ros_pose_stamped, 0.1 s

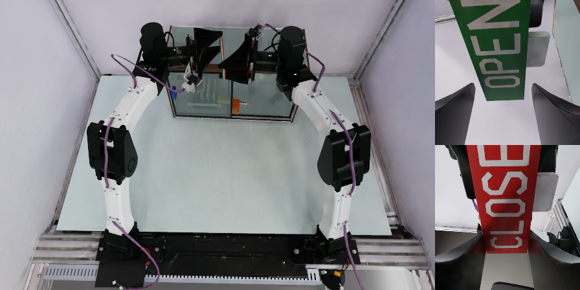R 415 11 379, 10 100 0, 15 -2 -99, 42. L 507 26 394, 9 -100 2, 21 0 -98, 61. Camera -169 6 955, 51 2 -86, 2 -100 -2
right_pose: {position: {x: 0.4153, y: 0.0110, z: 0.3786}, orientation: {x: -0.707, y: -0.021, z: -0.088, w: 0.701}}
right_gripper: {position: 0.0419}
left_pose: {position: {x: 0.5068, y: 0.0259, z: 0.3936}, orientation: {x: 0.043, y: 0.699, z: -0.706, w: 0.104}}
left_gripper: {position: 0.0610}

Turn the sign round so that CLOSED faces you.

right_pose: {position: {x: 0.4326, y: 0.0186, z: 0.3803}, orientation: {x: -0.704, y: 0.021, z: -0.124, w: 0.699}}
right_gripper: {position: 0.0000}
left_pose: {position: {x: 0.4973, y: 0.0625, z: 0.3956}, orientation: {x: 0.037, y: 0.700, z: -0.708, w: 0.091}}
left_gripper: {position: 0.0623}
